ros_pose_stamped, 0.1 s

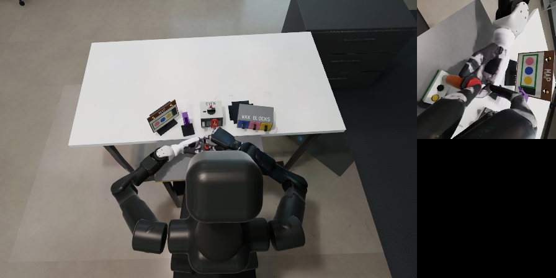R 414 39 163, 16 70 -69, 48 56 68, 12, tips 1 97 166, 0 132 176, -12 94 122, -29 102 125, -46 106 121. L 408 33 116, -51 -86 0, 86 -51 -1, 22, tips -2 108 157, -2 156 162, 11 110 106, 31 106 108, 49 108 108. Camera -92 20 1174, 46 0 -89, -2 -100 -1
right_pose: {position: {x: 0.4139, y: 0.0390, z: 0.1628}, orientation: {x: -0.262, y: -0.882, z: -0.391, w: 0.025}}
right_gripper: {position: 0.0117}
right_thumb: {thumb_x: 0.0006, thumb_y: 0.0969, thumb_z: 0.1662}
right_index: {index_x: 0.0000, index_y: 0.1325, index_z: 0.1761}
right_middle: {middle_x: -0.0122, middle_y: 0.0940, middle_z: 0.1222}
right_ring: {ring_x: -0.0290, ring_y: 0.1019, ring_z: 0.1250}
right_little: {little_x: -0.0455, little_y: 0.1056, little_z: 0.1207}
left_pose: {position: {x: 0.4077, y: 0.0328, z: 0.1161}, orientation: {x: 0.614, y: 0.351, z: -0.616, w: 0.347}}
left_gripper: {position: 0.0219}
left_thumb: {thumb_x: -0.0020, thumb_y: 0.1084, thumb_z: 0.1568}
left_index: {index_x: -0.0025, index_y: 0.1563, index_z: 0.1617}
left_middle: {middle_x: 0.0113, middle_y: 0.1097, middle_z: 0.1062}
left_ring: {ring_x: 0.0307, ring_y: 0.1060, ring_z: 0.1080}
left_little: {little_x: 0.0492, little_y: 0.1083, little_z: 0.1078}

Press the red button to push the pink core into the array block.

right_pose: {position: {x: 0.4141, y: 0.0278, z: 0.1960}, orientation: {x: -0.263, y: -0.883, z: -0.389, w: 0.026}}
right_gripper: {position: 0.0092}
right_thumb: {thumb_x: 0.0006, thumb_y: 0.0961, thumb_z: 0.1666}
right_index: {index_x: 0.0000, index_y: 0.1329, index_z: 0.1763}
right_ring: {ring_x: -0.0290, ring_y: 0.1019, ring_z: 0.1249}
left_pose: {position: {x: 0.4076, y: 0.0327, z: 0.1161}, orientation: {x: 0.614, y: 0.352, z: -0.616, w: 0.346}}
left_gripper: {position: 0.0000}
left_thumb: {thumb_x: -0.0021, thumb_y: 0.1077, thumb_z: 0.1570}
left_index: {index_x: -0.0025, index_y: 0.1559, index_z: 0.1616}
